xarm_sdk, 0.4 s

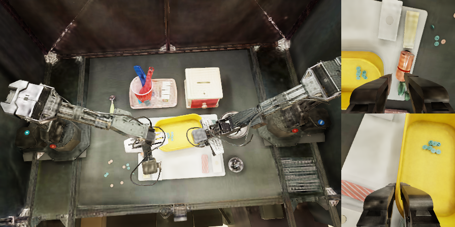R -76 -91 51, -12 54 -83, 97 26 2, 5. L -82 109 98, 1 3 -100, -15 99 3, 20. Camera -289 27 976, 36 -2 -93, -6 -100 -1
right.set_servo_cartesian([-75.7, -91.5, 51.3, 178.3, -33.8, 105.9])
right.set_gripper_position(77)
left.set_servo_cartesian([-81.6, 108.8, 97.9, 178.4, 0.6, -171.3])
left.set_gripper_position(290)

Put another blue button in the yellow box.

right.set_servo_cartesian([-76.0, -91.4, 51.3, 178.3, -33.8, 105.9])
right.set_gripper_position(0)
left.set_servo_cartesian([-117.3, 154.4, 97.1, 179.4, 0.1, -161.9])
left.set_gripper_position(280)
